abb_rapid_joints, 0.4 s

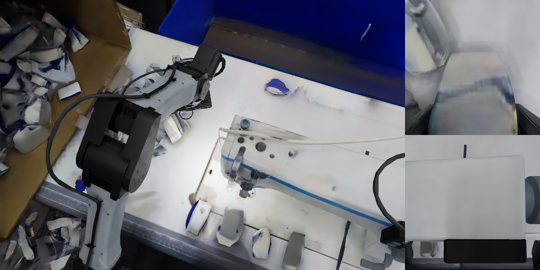R joints -13 77 98 -85 -6 -12, 273 -275 309, 47 0 -89, 1 -100 0, 98. L joints -5 125 89 -36 -17 -34, 480 239 20, 32 27 -91, 54 -84 -6, 64. Camera 46 27 812, 40 15 -90, 36 -93 0
T_ROB_R: MoveAbsJ [-13.4,76.7,98.4,-84.5,-6.4,-12.2], vmax, fine, tool0;
T_ROB_R: g_MoveTo 98.0;
T_ROB_L: MoveAbsJ [-4.9,124.7,89.3,-36.4,-16.9,-34.1], vmax, fine, tool0;
T_ROB_L: g_MoveTo 64.1;

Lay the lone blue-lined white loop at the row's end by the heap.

T_ROB_R: g_MoveTo 98.2;
T_ROB_L: MoveAbsJ [-4.8,124.7,89.3,-36.8,-17.0,-34.1], vmax, fine, tool0;
T_ROB_L: g_MoveTo 53.5;
